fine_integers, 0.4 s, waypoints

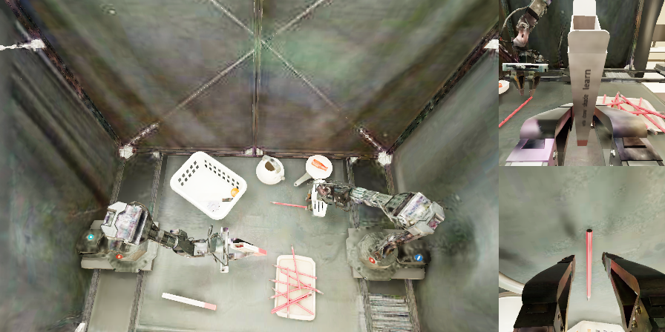R 191 -228 33, 2 22 -97, -99 10 0, 28. L -22 4 142, 4 -100 -5, -100 -4 0, 16. Camera -224 2 1234, 44 1 -90, 3 -100 0
19097,-22846,3258,-19835,22030,2277,2811,-2175,392,14160,12773,-12282,12192,1572

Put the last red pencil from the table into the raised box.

18493,-23464,771,-19890,22122,2250,2744,-2176,369,14146,12783,-12300,12190,20
